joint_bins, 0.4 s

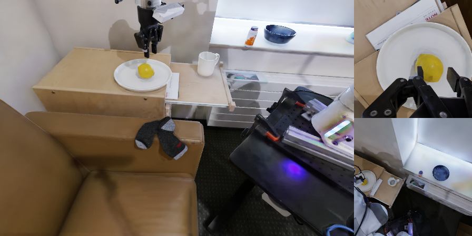R joints -1 43 25 -91 -21 129 17, 657 235 93, 0 0 -100, -23 97 0, 44. Camera 107 628 417, 48 -50 -72, -68 -73 5

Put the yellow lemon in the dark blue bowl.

132 135 128 137 126 126 131 127
